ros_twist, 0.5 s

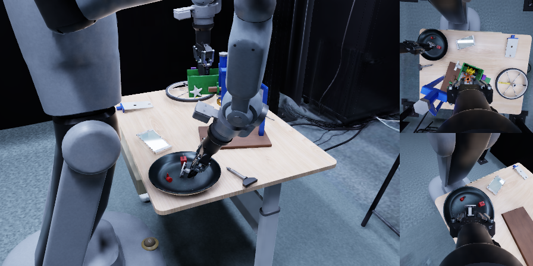R 260 -129 30, -29 43 -86, 55 80 21, 33. L 413 138 201, 0 -3 -100, -6 100 -3, 27. Camera -24 -905 628, 33 81 -49, 93 -38 -1

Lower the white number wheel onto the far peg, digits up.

right_twist: {linear: {x: 0.000, y: 0.001, z: -0.001}, angular: {x: 0.00, y: 0.00, z: -0.01}}
right_gripper: {position: 0.002}
left_twist: {linear: {x: 0.000, y: 0.000, z: 0.000}, angular: {x: 0.00, y: 0.00, z: 0.00}}
left_gripper: {position: 0.028}
